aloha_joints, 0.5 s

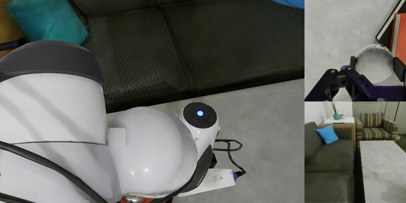R joints -32 57 24 -112 -60 159 -42, 545 -17 186, 2 0 -100, -98 20 -2, 63. Camera 315 -312 1093, 21 52 -83, 92 -38 0
[-0.566, 1.003, 0.418, -1.956, -1.042, 2.774, -0.728, 0.71]

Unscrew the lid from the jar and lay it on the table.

[-0.519, 1.304, 0.421, -1.602, -0.999, 2.704, -0.863, 0.52]
